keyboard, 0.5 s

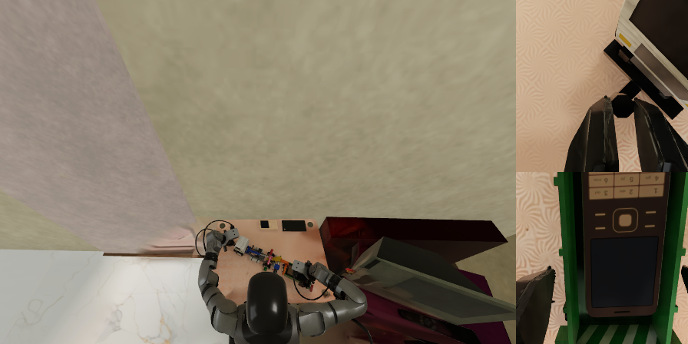R 248 1112 253, -23 97 10, 41 0 91, 79. L -113 1100 414, 46 87 18, 35 1 -94, 13. Camera 1145, 2 77 64, 100 -2 0

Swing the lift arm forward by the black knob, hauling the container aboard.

R> a3 r47 s3 q4 j2 x39 L> x13
